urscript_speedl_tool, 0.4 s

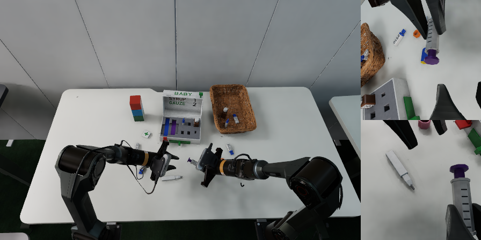R 90 870 346, -59 73 35, 45 -6 89, 17. L -17 862 355, 79 60 12, -34 60 -73, 34. Camera 963, 1 84 55, 100 -1 0

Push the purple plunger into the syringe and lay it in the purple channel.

speedl(in_tool([0.062, 0.083, 0.071, -0.22, -0.14, 0.26]), a=5) # right
rq_move(254) # right
speedl(in_tool([-0.024, 0.037, -0.011, -0.03, -0.04, -0.42]), a=5) # left
rq_move(163) # left
